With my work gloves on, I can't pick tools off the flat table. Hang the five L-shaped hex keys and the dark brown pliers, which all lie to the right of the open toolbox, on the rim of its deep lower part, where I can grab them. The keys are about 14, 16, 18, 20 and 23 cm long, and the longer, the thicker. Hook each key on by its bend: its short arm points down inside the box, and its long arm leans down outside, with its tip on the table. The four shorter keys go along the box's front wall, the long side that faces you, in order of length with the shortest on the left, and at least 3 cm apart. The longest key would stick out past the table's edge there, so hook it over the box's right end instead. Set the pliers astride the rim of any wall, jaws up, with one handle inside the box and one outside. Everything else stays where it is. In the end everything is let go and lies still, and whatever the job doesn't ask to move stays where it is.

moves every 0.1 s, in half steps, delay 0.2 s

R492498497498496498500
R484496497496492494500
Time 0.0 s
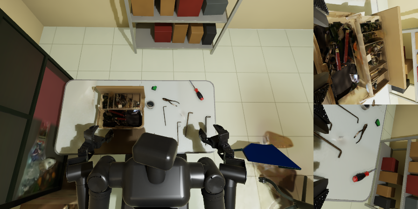C572 R583759300477557579596500528082e579719169 L419763299522561576596498473082e427722172

R468494492491484487493e564466506
R455492487487476483493e587462516
R447494485483472479490
R445494486483472479493
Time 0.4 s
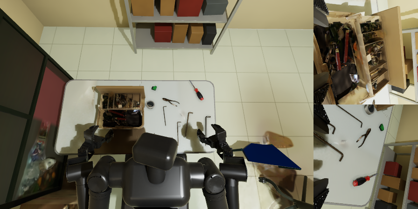C572 R578758299474562574593496536080e587715171 L419763299522561576596498473082e427722172

R447498485483468477492
R453508483484468475495
R451512485483470477493
R449516485483470477495
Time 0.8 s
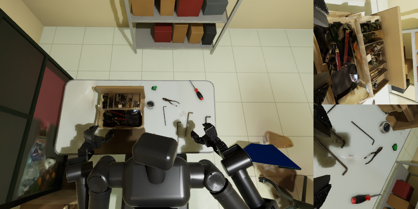C572 R566758296470574560583489555071e614699186 L419763299522561576596498473082e427722172

R450514493487470477493
R450520493485470479495
R448528491483470479493
R448532491485470479494
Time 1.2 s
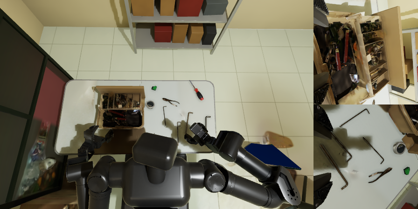C572 R555762292471586543567486573064e631688219 L419763299522561576596498473082e427722172

R449540487483470479492
R447544485483472479494
R449548487483472479493
R451550487483472481495
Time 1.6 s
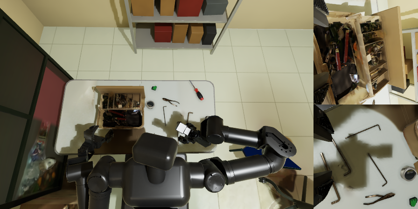C572 R543768289477593527547486587056e627676259 L419763299522561576596498473082e427722172

R470534494491484487500
R468534494491486487495
R460542491487480485495
R464536496491482489500
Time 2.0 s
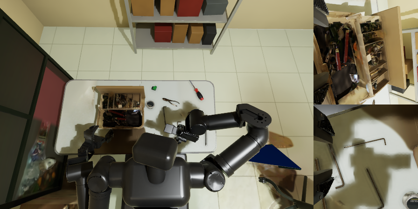C572 R535777287486598515531491595050e610672285 L419763299522561576596498473082e427722172

R474532496493488490495
R476532494493488490500
R476528496495488492500
R482522497494490494500
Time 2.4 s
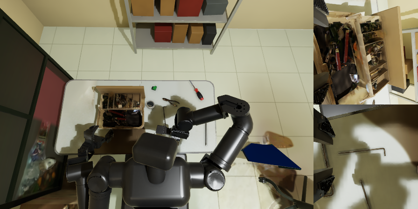C572 R528784285493600506519495598045e595674297 L419763299522561576596498473082e427722172

R486518497494492496500
R490512499
R492510499498496498495
R492510497498496496495
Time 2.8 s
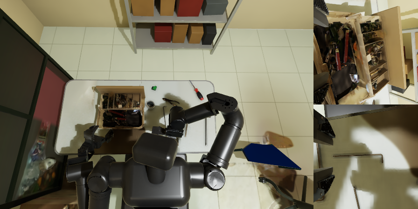C572 R525788284497600502513498599044e585676301 L419763299522561576596498473082e427722172

R492508499
R494508500498496498500
R496510500
R494510498498496498500
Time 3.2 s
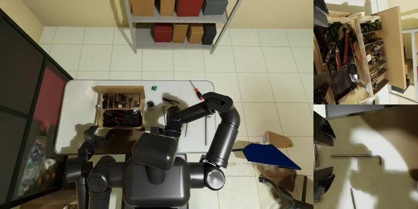C572 R524790284498600501510499599039e582677303 L419763299522561576596498473082e427722172

R494506498
hold
hold
hold
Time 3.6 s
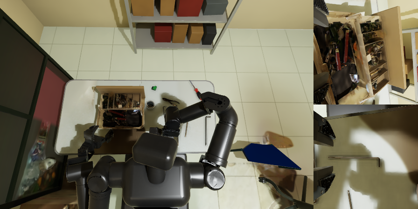C572 R523791284500600500508500600039e579678303 L419763299522561576596498473082e427722172

hold
R500510500500500500494
R500520500500500500494
R498542500500500498489 Le474476492
R498560500500502498492 Le467466490
R500556498498502500488 L498504496
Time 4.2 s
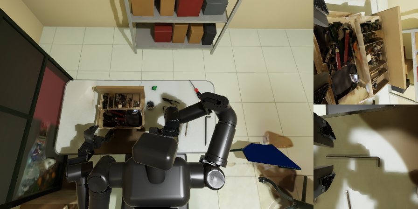C572 R522794284500600500508500600034e579680304 L419763300522561576596498473082e426721172

R502546496498502500491
R502528498500502500493 Le468468492
R502516498 Le460458491
R502510500 L500504496
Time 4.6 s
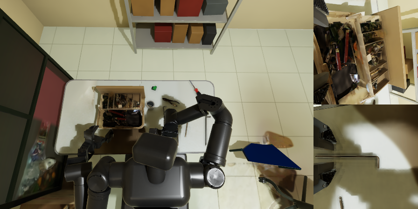C572 R522804284500600500509500600022e577687304 L419763300522561576596498473082e423718171

R502510500e506518496
R500506500e506518496 Le470466496
R500502500 Le464460496
R500500502500500500480
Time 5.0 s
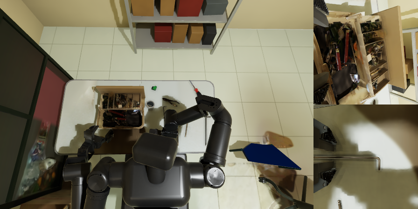C572 R522806284500600500509500600020e577689304 L419763300522561576596499473082e419714170

R502502502500500500480
R502502504500500500487
R502500504
R502498504
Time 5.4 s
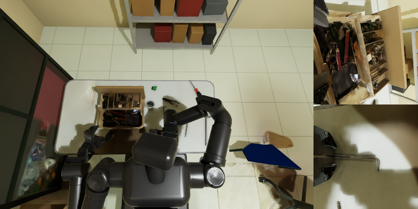C572 R522806283500600499508501600004e577690303 L419764299522561576596498473082e416711169

R502500504
R502486504 L508498503502504502500
R502472504 L514496503504508506500
R499448508 L532494506505516510493e470468500
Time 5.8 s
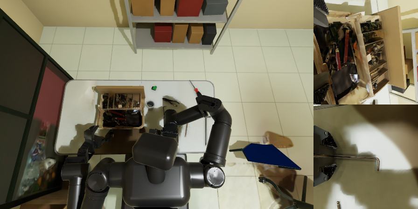C572 R522806283500600499508501600004e577689303 L419763300522561576596499473082e415709169

R497432508 L548490507509524515493e460460505
R495452510 L538496502505518510494
R491466519496496504497 L540498503505520512493
R488466525488492505497 L552490509511526519495
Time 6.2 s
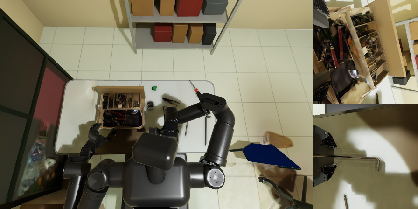C572 R522796284500600499509501600004e579683304 L424762301526559576592508463077e410705170

R481462543485492509497 L563486510513532519493
R477466545483492509497 L564490508511532519494
R477468545483494509497 L561490510511532519492
R477468543483492509497 L563488510511532519494e441482542
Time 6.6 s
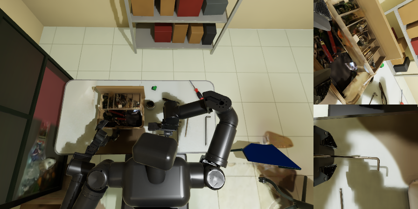C572 R519789288496599488502512599004e580678303 L433760303532558575582524448070e403701173

R481468545483492509497 L561488510513532521493e439482550
R479468545483492509498 L564488508513532521495
R477468543483492509497 L564488508511532519493
R479472543484492507497 L564486508511532519495
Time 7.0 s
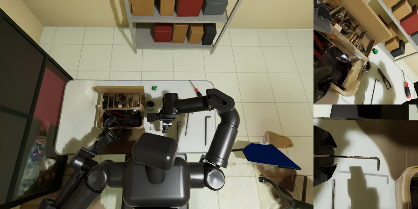C572 R514783296491596474494526596004e580675303 L445758306539557572563540434062e392699182

R481472543484492507498 L561486512513530521493
R481472543483492509498 L561486512513530521494
R481472543483492509498 L561484510513532519492
R481472543484492507498 L561484510513532519494
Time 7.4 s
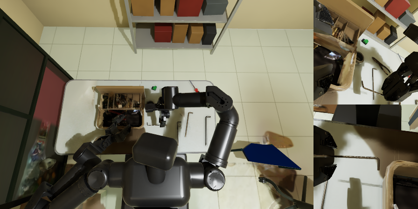C572 R510776303488591460485538591004e577672304 L457756308546558567541554426055e381698196

R479472545484492507498 L561486510513532521493
R479472545481492509498e469524508 L561484510513534521495
R481476541484494507498e471530508 L559486510513532519493
R480480535486494507498 L553490511513526517494
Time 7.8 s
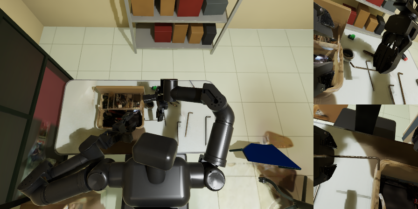C572 R506770311486584447476549584004e572672305 L468754310552560561515564425047e373695218

R482484527490496507498 L540494507509520515500
R488488523492498505498 L532498506505516510494
R493490518494496504498 L528500508504512506500
R493492514496496502498 L521502509504510506500
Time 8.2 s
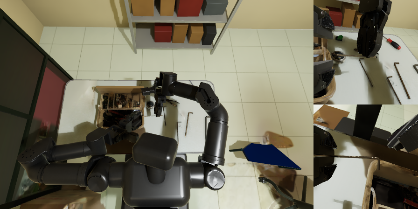C572 R502766317485577438470556577004e566677306 L478752312555561557495570429041e371686244

R495494512496498502498 L518504507504506506500
R495496510e494518502 L514504505502504504500
R495498508498500502498e496518500 L512504503500506502500
R494494504496500504498 L510502505502504502500
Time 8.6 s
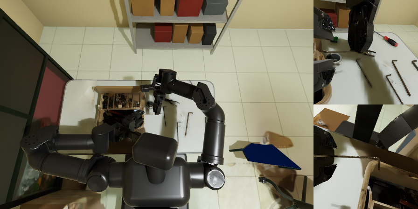C572 R501764320485575435468559574004e563679306 L482753314555562555489572431037e374679257

R497496508 L508504505e512486527
R496496506498498502498 L510504503500502502500
R496496506496498502498 L508504505
R498498506 L506502504502502500500
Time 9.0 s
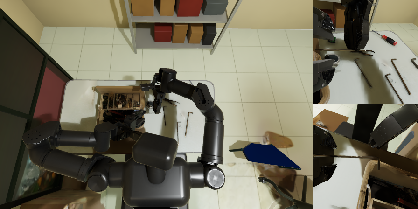C572 R500763321485573433467560573004e562681306 L484753315556563555486572432037e376677262

hold
hold
hold
hold
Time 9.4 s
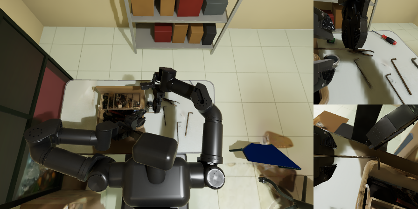C572 R500763322484572432466561572004e560682306 L485754316556562555485572433037e377676265

L506506502498500500493
L509510509498500500493
L521518519500502500491
L528528528500502500494
L527526524500502500492
